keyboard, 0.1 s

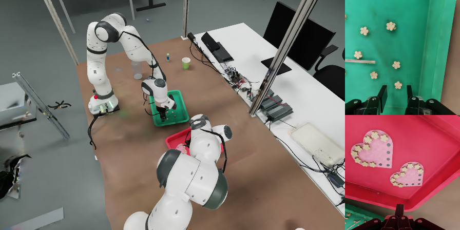R 90 1087 619, -51 81 30, -52 -2 -85, 0. L -75 1165 863, 1 100 -1, 31 -1 -95, 33. Camera 1196, 0 79 61, 100 0 0

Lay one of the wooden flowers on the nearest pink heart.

R> a1 f9 j1 L> a1 f2 x1
